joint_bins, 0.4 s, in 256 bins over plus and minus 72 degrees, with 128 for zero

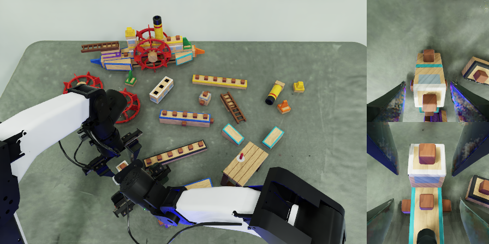R joints 64 117 66 5 16 14, 274 127 20, 53 46 -71, 67 -74 1, 73. L joints -20 110 82 -67 12 -62, 298 151 54, -20 -17 -96, 68 -73 -1, 52. Camera -7 -8 715, 57 0 -82, 1 -100 0

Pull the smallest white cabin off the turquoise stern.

128 129 128 128 127 128 55 128 128 126 130 128 128 0
